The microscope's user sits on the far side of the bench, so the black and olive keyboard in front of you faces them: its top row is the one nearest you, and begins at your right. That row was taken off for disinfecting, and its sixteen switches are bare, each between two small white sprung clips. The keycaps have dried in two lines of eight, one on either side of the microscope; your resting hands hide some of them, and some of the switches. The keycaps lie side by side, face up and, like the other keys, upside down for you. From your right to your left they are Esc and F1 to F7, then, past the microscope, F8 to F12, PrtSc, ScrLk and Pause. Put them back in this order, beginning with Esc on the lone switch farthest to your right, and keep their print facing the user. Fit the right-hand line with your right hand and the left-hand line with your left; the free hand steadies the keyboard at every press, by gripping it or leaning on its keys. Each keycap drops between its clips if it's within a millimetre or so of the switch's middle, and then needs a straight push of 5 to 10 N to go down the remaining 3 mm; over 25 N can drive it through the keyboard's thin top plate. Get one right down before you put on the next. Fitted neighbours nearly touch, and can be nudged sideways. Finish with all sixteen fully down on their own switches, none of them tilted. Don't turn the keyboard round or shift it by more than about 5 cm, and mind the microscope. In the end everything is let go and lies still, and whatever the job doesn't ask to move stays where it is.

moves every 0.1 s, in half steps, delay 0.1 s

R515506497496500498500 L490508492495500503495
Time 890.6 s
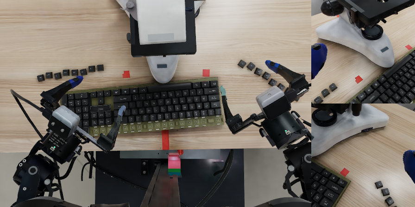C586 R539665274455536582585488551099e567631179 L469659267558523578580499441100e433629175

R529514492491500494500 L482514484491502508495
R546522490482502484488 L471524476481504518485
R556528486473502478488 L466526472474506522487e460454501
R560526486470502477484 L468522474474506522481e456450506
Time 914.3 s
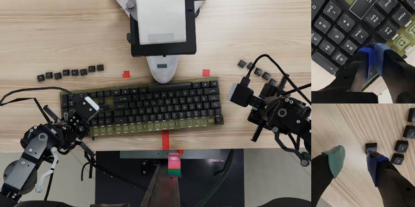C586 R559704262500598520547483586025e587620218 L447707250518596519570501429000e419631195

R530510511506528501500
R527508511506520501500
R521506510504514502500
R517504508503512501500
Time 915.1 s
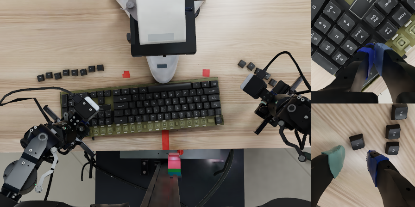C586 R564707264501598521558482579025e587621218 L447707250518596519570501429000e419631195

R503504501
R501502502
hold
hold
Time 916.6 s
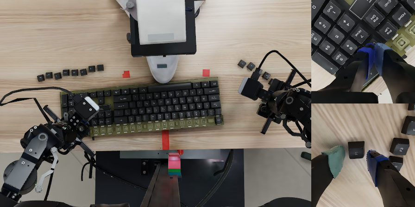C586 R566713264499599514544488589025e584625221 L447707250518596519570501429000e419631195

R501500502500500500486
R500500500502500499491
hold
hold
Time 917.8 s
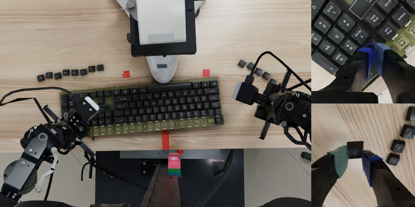C586 R559703262496599516535486593016e587619219 L447707250518596519570501429000e419631195

R436492471502482503500
R429496471503480505500
R422498471505480507500
R423498472503480505500
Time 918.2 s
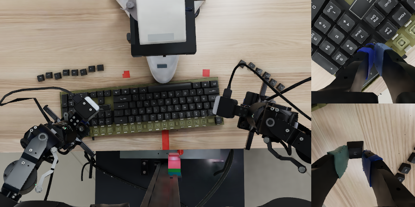C586 R547702257493598519523483596016e586621219 L447707250518596519570501429000e419631195

R424498474502480506500
R429498478502482506500
R455500484502488503500e484528491
R463500489501494502500e483528490
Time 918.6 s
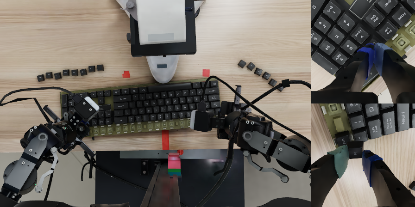C586 R532702252487597519510482598016e582627220 L447707250518596519570501429000e419631195

R467500491
R462498494502498503500
R471500493
R478500493501498502500
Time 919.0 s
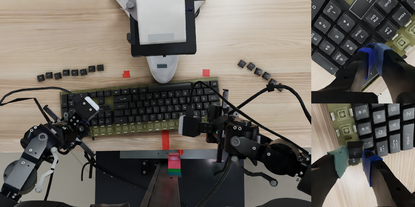C586 R527702251487597520509481598016e580632219 L447707250518596519570501429000e419631195

R480500492
R488500496
R493504497493494497500
R501512497488488493500
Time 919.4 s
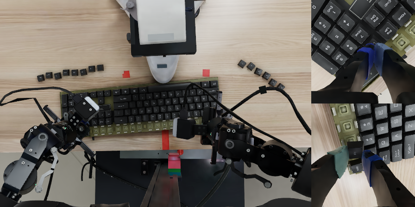C586 R524702250486597519507482598016e578633220 L447707250518596519570501429000e419631195

R499512503488488493500
R502514503490490492500e486514507
R501508502495494496500e490510500
R501502504
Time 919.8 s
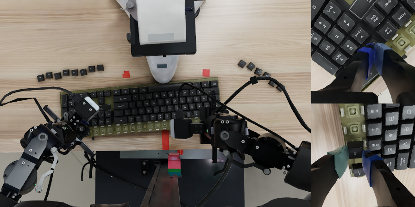C586 R524704249489599510498490599016e576635222 L447707250518596519570501429000e419631195

hold
hold
hold
hold
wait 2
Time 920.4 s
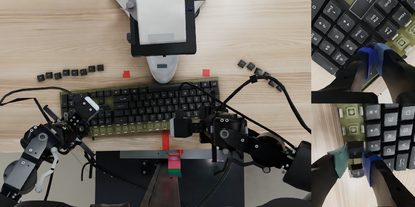C586 R524704249489599510499490599016e575636221 L447707250518596519570501429000e419631195

hold
R502504499496498498500
R501508497492494496500
R497506499492494496500
R497504502496494498500
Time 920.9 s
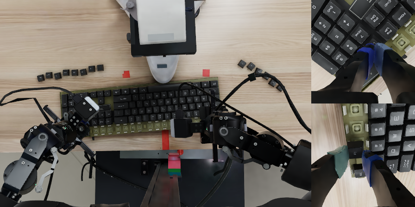C586 R524706249491599506496494600016e575636222 L447707250518596519570501429000e419631195

R497504502498496497500 L498502497
R498504501498496497500 L498504494
R494502499 L497504492
R499502498497496499500 L496506491
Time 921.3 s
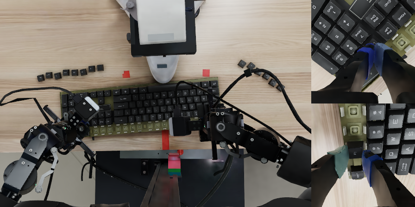C586 R524706249493600504494495600016e573637223 L447707250518596519570501428000e419631195

R497504499 L497506488
R497504499 L495506486
R497504499 L497506488
L497506488
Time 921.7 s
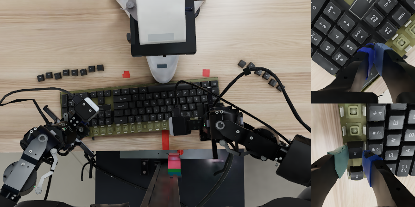C586 R524707249493600503493496600016e573637224 L447707250519596520569501428000e419631195

R499500498497498499514 L497506488
R499500498500498500505 L497506488
L497506488
L497506488
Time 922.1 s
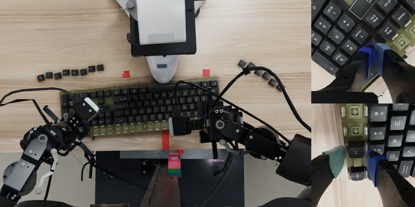C586 R524707249493600503492497600023e573637224 L447707250519596520570501428000e419631195

L497506488
L497506488
L497506488
R500496500 L496506491
R500492500 L498504494
R498488501 L498502497
R501484504 L500502500
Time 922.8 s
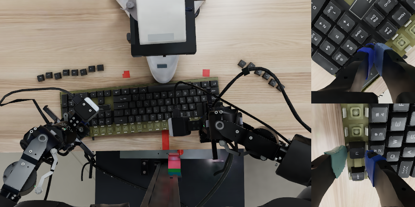C586 R524706249493600502492497600021e573637224 L447707250519596520570501428000e419631195

R503486505 L500500500
R503492505e505492511
R502496506e502494511
R503498505
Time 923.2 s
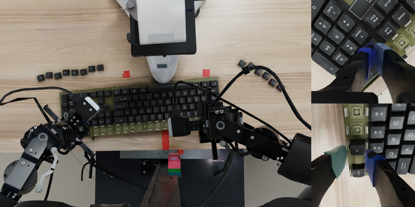C586 R524705249493600503492497600021e574636225 L447707250518596519570501428000e419631195

hold
hold
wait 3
R503502501487504495479 L498502497
R502504499475506488479 L498504494
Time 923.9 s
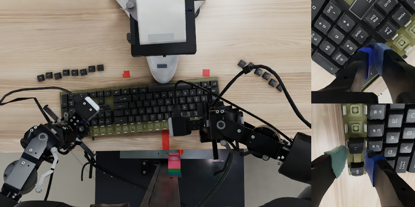C586 R524704248494600498493501600009e573636226 L447707250518596519570501428000e419631195

R500504507483502490492 L497504492
R497504509495498496500 L496506491
R499506503496496498500 L497506488
R498508501495494496500 L495506486
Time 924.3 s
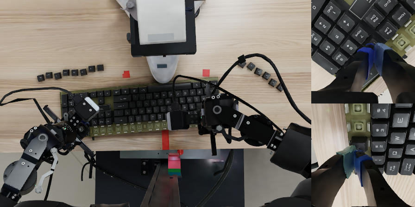C586 R525705249499600491494509599000e571637229 L447707250519596520570501428000e419631195

R497508499496496498500 L497506488
R501508497 L497506488
R503510493 L495506489
R503510491 L495506489
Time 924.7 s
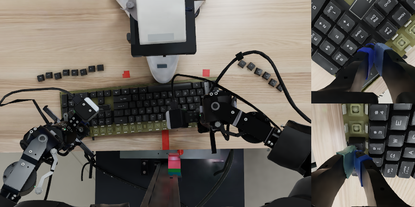C586 R525706249499599489492511599000e570638230 L447707250519596520570501428000e419631195

R505510489e501496504 L495506489
R505510489e502496503 L495506489
R505510487 L495506489
R507510486 L495506489
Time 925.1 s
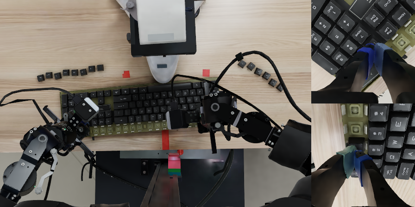C586 R525706250499599490491510599000e570637230 L447707250519596520570501428000e419631195

R507510486 L495506489
R507510486 L495506489
R504508488 L496506491
R502506492 L497504495
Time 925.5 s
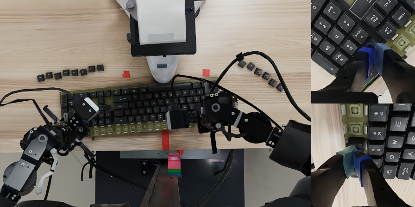C586 R525706250498599490491510599000e570637230 L447707250519596520570501428000e419631195

R499504496 L499502498
R499504498 L500500500
R501504497
R499504496
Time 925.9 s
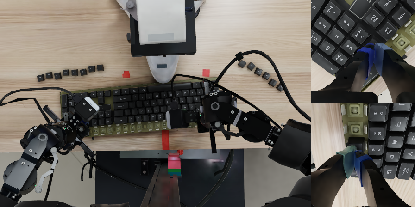C586 R525706250499599489492511599000e570637230 L447707250518596519570501428000e419631195

R499504496
R499504496
R499504496
R501504497
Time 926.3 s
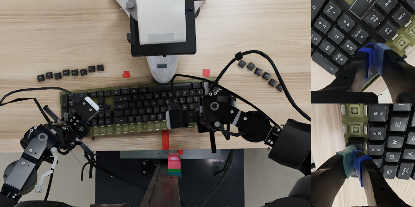C586 R525706250499599489492511599000e570637230 L447707250518596519570501428000e419631195

R499504496
R501504497
R501504497
R501504497
R499504496
R499504496
R501504497
R503488498
R508472497
R528472510502508499526
R549480525506516498526
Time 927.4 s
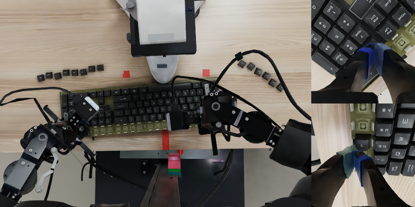C586 R526704248500599487492513599004e571636230 L447707250518596519570501428000e419631195

R562488530512530497519
R558492528513536498500
R556496522513538498500
R557496524512538497500
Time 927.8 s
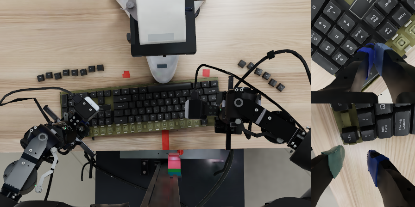C586 R537702253500600494512506599026e578631227 L447707250518596519570501428000e419631195

R559496525512538497500
R557496527512540497500
R559498525512540497500
R561500526512540497500
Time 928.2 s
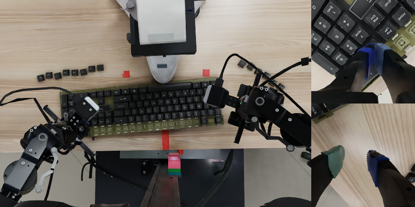C586 R547702258501600502537498593026e582627223 L447707250518596519570501428000e419631195

R561500526512540497500
R561500529514540495500
R559500530514538495500
R559500530512538497500
